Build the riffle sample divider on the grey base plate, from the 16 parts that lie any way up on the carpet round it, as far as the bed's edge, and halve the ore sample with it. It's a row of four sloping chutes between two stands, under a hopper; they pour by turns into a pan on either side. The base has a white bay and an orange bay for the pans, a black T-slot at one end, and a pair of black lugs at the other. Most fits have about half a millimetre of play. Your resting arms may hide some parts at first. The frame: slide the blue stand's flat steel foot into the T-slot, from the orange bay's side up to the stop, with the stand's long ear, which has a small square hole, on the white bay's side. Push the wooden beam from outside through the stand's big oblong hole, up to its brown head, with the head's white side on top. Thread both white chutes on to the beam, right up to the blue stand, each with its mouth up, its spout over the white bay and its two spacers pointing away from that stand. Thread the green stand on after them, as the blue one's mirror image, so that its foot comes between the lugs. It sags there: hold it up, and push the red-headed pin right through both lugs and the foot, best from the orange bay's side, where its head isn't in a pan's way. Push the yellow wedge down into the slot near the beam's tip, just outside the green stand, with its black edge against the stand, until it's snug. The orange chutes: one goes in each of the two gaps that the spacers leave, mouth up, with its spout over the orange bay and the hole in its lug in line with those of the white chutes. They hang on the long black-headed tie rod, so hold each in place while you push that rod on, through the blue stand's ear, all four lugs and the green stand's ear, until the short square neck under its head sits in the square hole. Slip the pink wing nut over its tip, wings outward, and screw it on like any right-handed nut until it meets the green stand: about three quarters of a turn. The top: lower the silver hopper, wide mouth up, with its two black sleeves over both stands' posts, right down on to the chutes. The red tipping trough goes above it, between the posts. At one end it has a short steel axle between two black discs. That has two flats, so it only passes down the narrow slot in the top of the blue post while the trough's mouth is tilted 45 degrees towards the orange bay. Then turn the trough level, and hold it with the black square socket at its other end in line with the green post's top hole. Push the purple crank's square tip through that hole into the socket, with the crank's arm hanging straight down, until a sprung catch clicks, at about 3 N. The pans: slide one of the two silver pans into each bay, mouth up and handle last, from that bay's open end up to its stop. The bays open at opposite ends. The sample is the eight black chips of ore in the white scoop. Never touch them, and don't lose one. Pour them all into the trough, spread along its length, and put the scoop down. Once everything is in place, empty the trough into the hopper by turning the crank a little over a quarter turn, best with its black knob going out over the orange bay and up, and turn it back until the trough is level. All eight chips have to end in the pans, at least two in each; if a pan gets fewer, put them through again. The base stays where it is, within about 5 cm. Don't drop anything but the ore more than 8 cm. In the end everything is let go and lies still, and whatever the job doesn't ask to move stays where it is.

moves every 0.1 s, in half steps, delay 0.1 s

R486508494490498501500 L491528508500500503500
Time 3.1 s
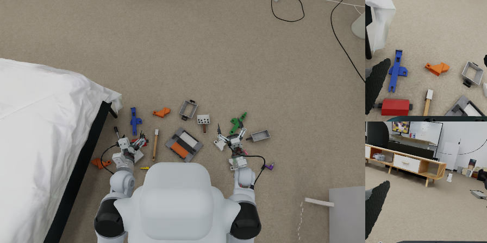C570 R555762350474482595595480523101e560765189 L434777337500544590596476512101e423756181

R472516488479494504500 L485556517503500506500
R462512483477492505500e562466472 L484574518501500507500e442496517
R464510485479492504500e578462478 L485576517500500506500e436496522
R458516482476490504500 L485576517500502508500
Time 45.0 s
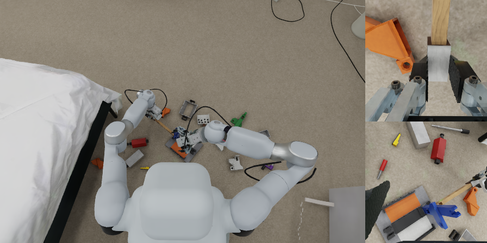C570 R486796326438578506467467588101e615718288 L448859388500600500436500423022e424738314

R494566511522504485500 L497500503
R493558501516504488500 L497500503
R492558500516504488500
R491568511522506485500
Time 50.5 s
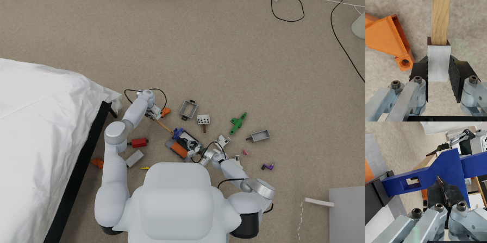C570 R493849348418519554503408538000e589769255 L447859388500600500436500423022e424738314

R495508513
R494508511
R496504507
R496500504
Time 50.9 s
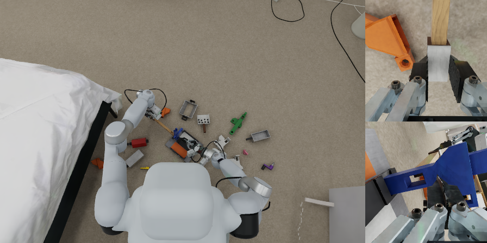C570 R493851350418519555503408538000e587770256 L447859388500600500436500423022e424738314

R497496503
R496496504
R494496503
R494496503
R496496501
hold
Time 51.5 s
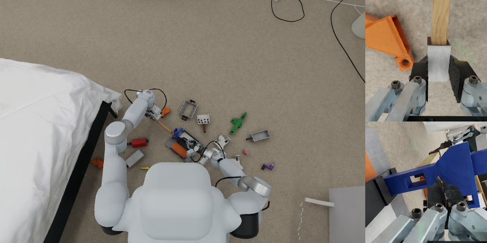C570 R493851350418519554503407538000e586770257 L447859388500600500436500423022e424737314

hold
R491496505 L503500497
R484496512 L506500494
R487496510 L507500490
R497500506 L509502489
R504504502 L510502488
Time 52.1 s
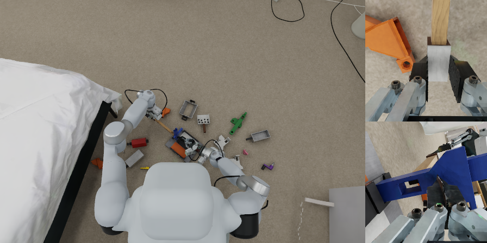C570 R490850351418518554504407537000e585770258 L449859387500600501436501423022e423737314

R503504500 L510502488
R503504500 L507502487
R503504500 L510502488
L510502488
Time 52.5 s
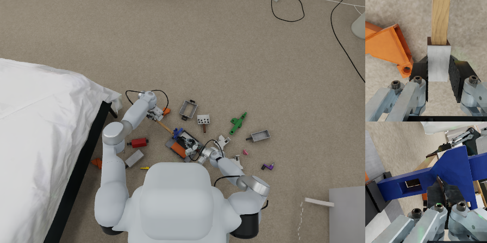C570 R490850351418519554504407538000e585770258 L451859386500600501436500423022e422738313

Re505494509 L510502488
Re505494509 L507502490
L504500493
hold
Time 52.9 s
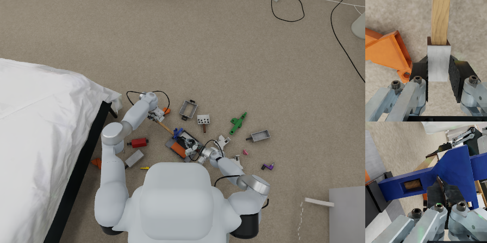C570 R490850351418519554503407538000e585770259 L452859384500600500436500423022e421738313

hold
hold
hold
hold
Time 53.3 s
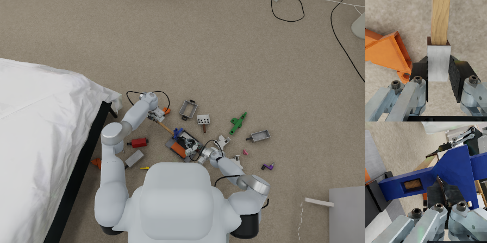C570 R490850351418519554504407538000e585770259 L452859384500600500436500423022e421738313

hold
hold
L507500496
R503500500 L513500490
L522502485
